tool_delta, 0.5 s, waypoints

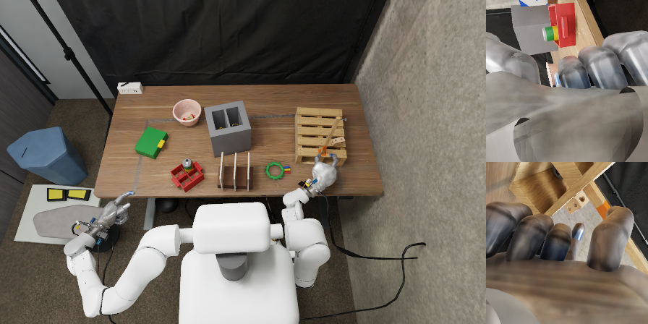R 382 1222 670, 4 16 99, -100 -6 5, 41, tips -50 -144 219, -52 -204 221, -19 -163 137, 2 -167 131, 22 -172 125. L -511 1220 439, 96 -7 27, -17 65 74, 91, tips -54 115 214, -58 225 215, -11 152 136, 10 155 132, 31 158 127. Camera 1350, -1 89 46, 100 1 0

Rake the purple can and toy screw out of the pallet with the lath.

R506501537501500500502r500500500 L500500500500500500501t500500500i500500500
